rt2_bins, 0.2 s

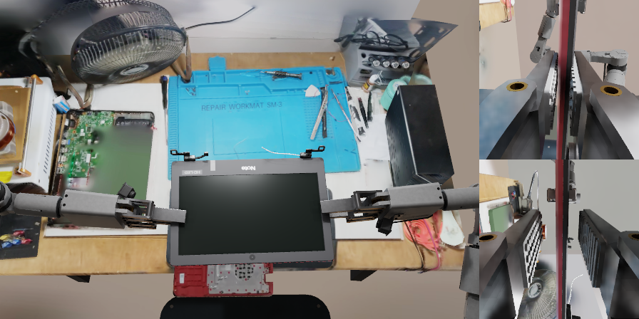R 279 -146 234, -8 100 0, 0 0 100, 26. L 264 130 240, -9 -100 -2, 1 -2 100, 7. Camera 15 18 1130, 38 0 -93, 0 -100 0

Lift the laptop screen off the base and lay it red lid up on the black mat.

0 128 135 128 129 128 129 166 128 128 128 128 128 128 255
